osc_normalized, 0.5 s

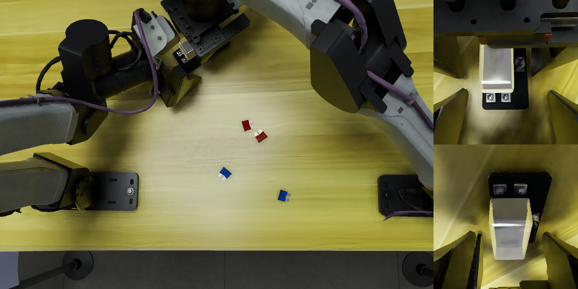R 272 110 29, -2 -2 -100, -82 -58 2, 71. L 244 132 19, 49 -75 -44, -83 -55 0, 87. Camera -2 -1 697, 13 10 -99, 1 -100 -10

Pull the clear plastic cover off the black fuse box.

[0.005, -0.004, 0.000, 0.000, 0.000, 0.000, -0.61, 0.000, -0.005, 0.004, 0.000, 0.000, 0.000, -1.00]
